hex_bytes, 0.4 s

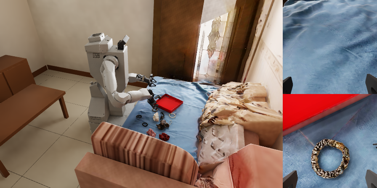R 136 1250 1581, 30 95 13, 42 0 -91, 85. L 178 1229 2025, 93 34 -13, -15 2 -99, 89. Base. Camera 1302, 0 56 83, 100 0 0

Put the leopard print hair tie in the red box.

7D980A9518178007CF0C180080080080080080001E800800800
